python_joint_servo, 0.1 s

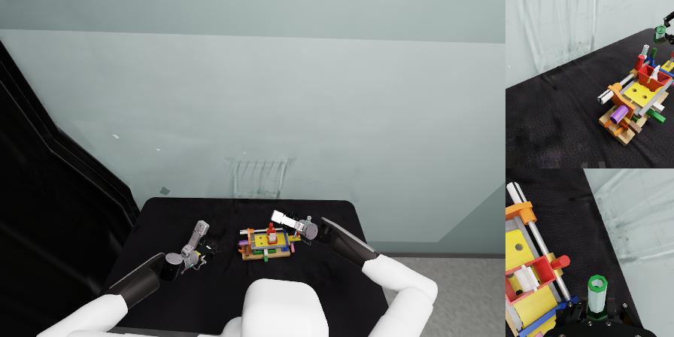R joints 81 45 -91 -97 40 35 8, 575 -76 207, 65 42 -64, 76 -31 57, 21. L joints -87 89 111 -123 -79 17 4, 432 235 177, 66 -42 -62, -54 -84 0, 13. Camera -79 65 1197, 70 2 -71, 5 -100 3
right.servo_j([1.406, 0.793, -1.593, -1.695, 0.705, 0.611, 0.137])
right.gripper.move(0.021)
left.servo_j([-1.524, 1.559, 1.944, -2.139, -1.381, 0.302, 0.073])
left.gripper.move(0.013)

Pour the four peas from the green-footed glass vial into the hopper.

right.servo_j([1.425, 0.762, -1.642, -1.722, 0.645, 0.639, 0.153])
right.gripper.move(0.000)
